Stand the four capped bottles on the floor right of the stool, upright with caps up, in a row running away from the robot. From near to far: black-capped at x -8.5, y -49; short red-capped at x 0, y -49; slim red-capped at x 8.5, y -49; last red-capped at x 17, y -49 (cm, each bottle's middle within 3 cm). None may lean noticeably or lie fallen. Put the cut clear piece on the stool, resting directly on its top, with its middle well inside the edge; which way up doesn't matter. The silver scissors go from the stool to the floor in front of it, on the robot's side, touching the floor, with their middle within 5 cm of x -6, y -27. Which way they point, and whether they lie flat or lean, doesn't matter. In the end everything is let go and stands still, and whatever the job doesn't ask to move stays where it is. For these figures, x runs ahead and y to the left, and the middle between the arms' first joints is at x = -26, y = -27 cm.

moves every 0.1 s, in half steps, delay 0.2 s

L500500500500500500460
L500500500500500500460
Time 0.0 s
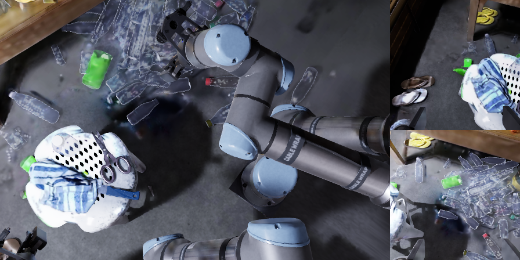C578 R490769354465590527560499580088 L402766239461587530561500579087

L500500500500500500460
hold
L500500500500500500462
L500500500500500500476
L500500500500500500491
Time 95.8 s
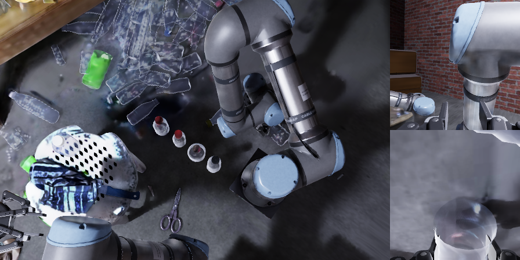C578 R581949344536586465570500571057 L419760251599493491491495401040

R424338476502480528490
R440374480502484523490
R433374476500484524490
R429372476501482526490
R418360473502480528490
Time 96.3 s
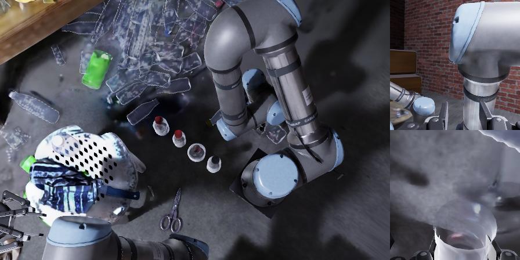C578 R572928342529590468564506576057 L419760251599493491491495401040

R408350471501478530490
R405344468502478532490
R426380475500482524490
R425380474500482524490
R423376473501482526490
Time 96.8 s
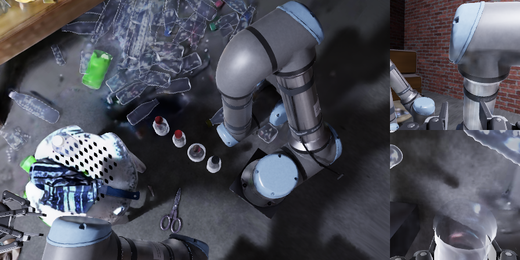C578 R560907339518594471555514582057 L419760251599493491491495401040

R413364471502480528490
R403352469503480530490
R400346466502478532490
R423382473502484523490
R421380474501482526490
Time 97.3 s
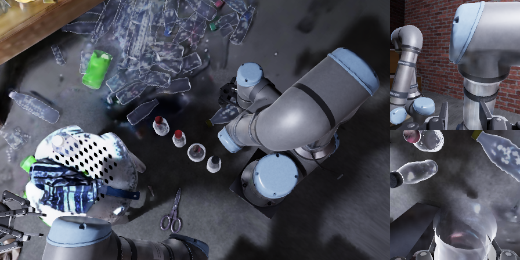C578 R547887335508596473544521587057 L419760251599493491491495401040

R418378473501482526490
R407364471502480528490
R399352469503478530490
R422384475502484523490
R419380474500482524490
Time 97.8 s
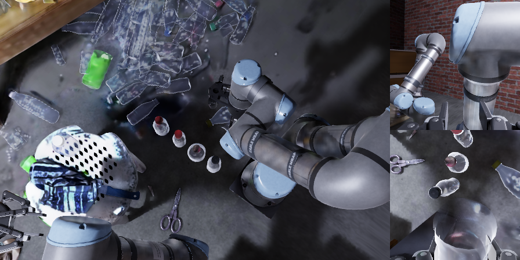C578 R534868331497597475532525591057 L419760251599493491491495401040

R416376473501482526490
R407364471502480528490
R399354469501478530490
R421384474502484523490
R418382473501484526490
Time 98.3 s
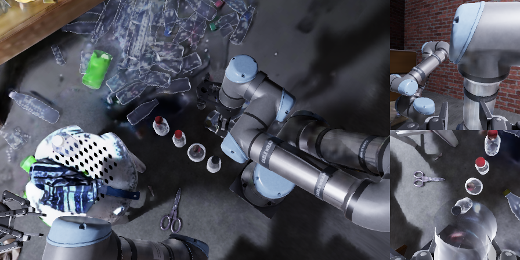C578 R521849327486596475519528594057 L419760251599493491491495401040

R414378472501482526490
R432402477501486521490
R450430484501490515490
R471458490500494509490
R485478496
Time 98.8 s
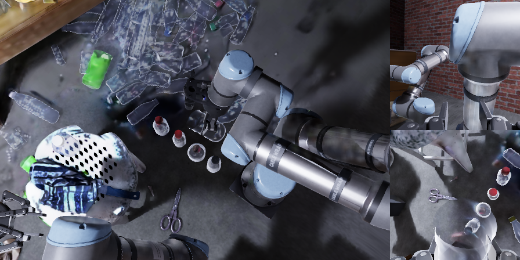C578 R508831323476594474507528596057 L419760251599493491491495401040

R493488499
R496494500
hold
hold
hold
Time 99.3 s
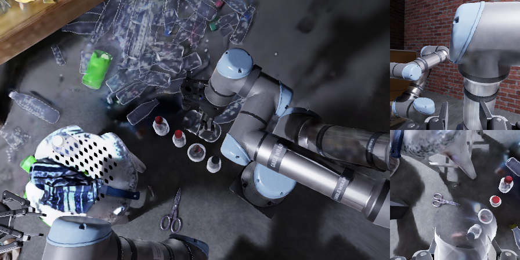C578 R505827322474593473505529596057 L419760251599493491491495401040

hold
R491498500
R472494498501494506490
R441490497498486514490
R404484495497478521490
R367480490495468531490
R333476484493460541490
R306476475492454548490
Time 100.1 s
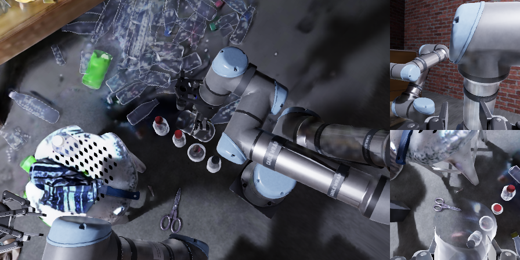C578 R499826322471591471499529596057 L419760251599493491491495401040

R289478466491448555490
R280482457491444560490
R281488445493440563490
R288496437493438565490
R304504429494440567490
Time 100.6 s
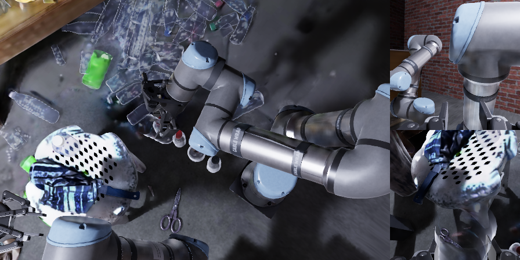C578 R470823318458581459468529590057 L419760251599493491491495401040

R324512424493442565490
R349520421494446563490
R374524423496450557490
R402526429497456550490
R427524440497464541490
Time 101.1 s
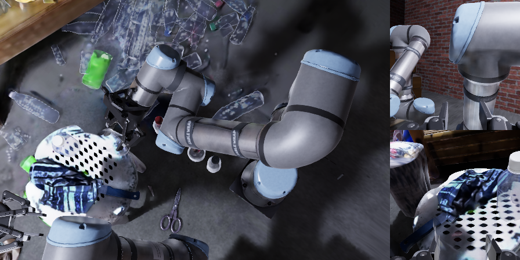C578 R441823308448563442435515574057 L419760251599493491491495401040

R450518455498474532490
R468512471499484521490
R483508484499490512490
R491504491501496506490
R496502497
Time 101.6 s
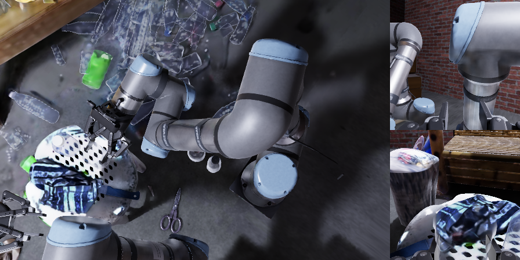C578 R430826300448551432421502561057 L419760251599493491491495401040

hold
hold
hold
hold
R500522500
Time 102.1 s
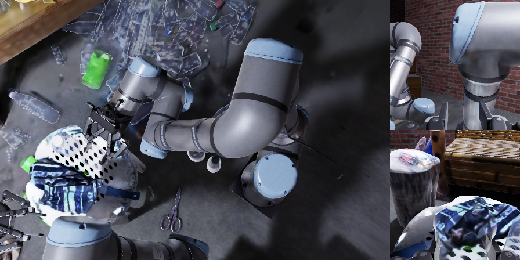C578 R429827299448550431420500560057 L419760251599493491491495401040

R500564500
R502584499
R502574499
R502554499
R502530499
R502516499
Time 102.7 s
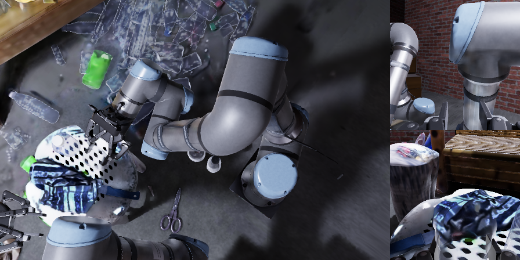C578 R429834299448550431420499561057 L419760251599493491491495401040

R502508499
R502504499
hold
hold
R500500500497500499516
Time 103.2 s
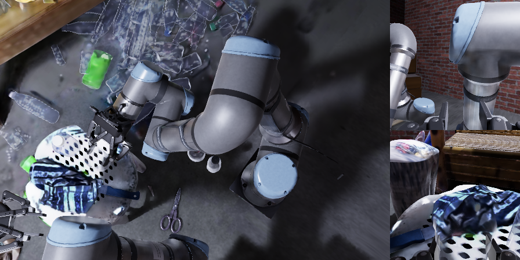C578 R430837299448550431420499561057 L419760251599493491491495401040

R499500498497500499516
R499498498498500501516
R500498500500500500516
R517470527500500500516
R539440554
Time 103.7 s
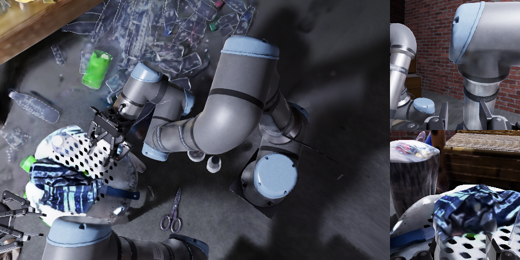C578 R430837299448550431420500560064 L419760251599493491491495401040

R558410581
R574388600
R575366602
R559390576
R556378571
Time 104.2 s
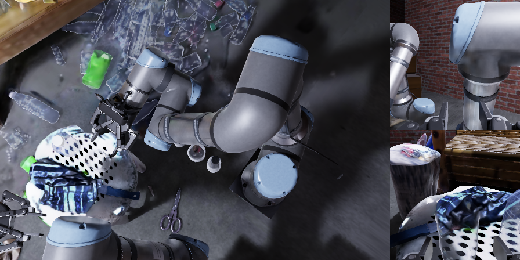C578 R436829307448551431420501560073 L419760251599493491491495401040

R538410546
R526434532
R515460517
R507478510
R503486505
